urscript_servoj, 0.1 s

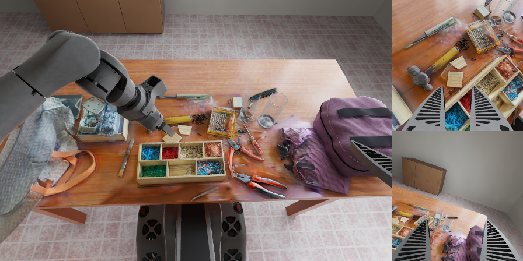R joints -130 -37 109 -168 124 -71 -25, 349 -333 443, 92 1 -39, 12 -95 28, 119. L joints 16 40 66 -85 -92 79 16, 574 99 117, 20 -26 -95, -62 -78 9, 62. Camera 188 22 742, 52 -5 -85, -4 -100 3
servoj([-2.2740, -0.6371, 1.8949, -2.9282, 2.1696, -1.2378, -0.4290]) # right
rq_move(2) # right
servoj([0.2845, 0.6911, 1.1449, -1.4891, -1.6142, 1.3801, 0.2764]) # left
rq_move(123) # left

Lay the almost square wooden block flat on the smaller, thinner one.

servoj([0.1787, 0.5008, 1.2828, -1.2878, -1.4683, 1.3818, 0.1662]) # left
rq_move(122) # left
